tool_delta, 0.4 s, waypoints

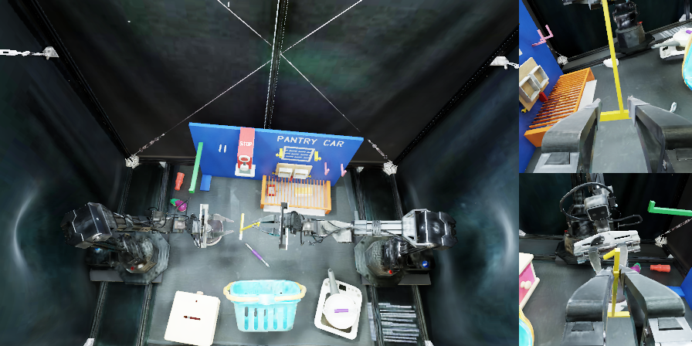R 31 966 292, -100 6 7, 6 -12 99, 4. L -55 1061 312, 100 5 0, -2 27 -96, 25. Camera 1244, 4 89 45, 100 -5 0

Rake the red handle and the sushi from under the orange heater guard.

R512504482493504540496 L500500500500500500501
